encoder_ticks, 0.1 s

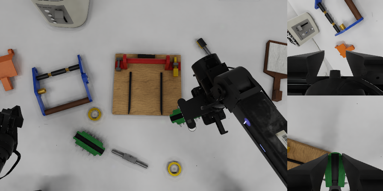R joints 26 99 84 -74 1 -85, 289 -170 94, 1 0 -100, -93 -36 -1, 28. L joints 9 39 41 -42 1 -59, 243 333 170, 76 11 -64, -62 42 -66, 46. Camera 160 5 759, 24 0 -97, 2 -100 0
2339,3176,3004,1207,2057,1079,28,2152,2495,2518,1571,2064,1373,46

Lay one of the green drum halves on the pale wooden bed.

2378,3255,3105,1179,2055,1192,0,2152,2495,2518,1571,2064,1373,46
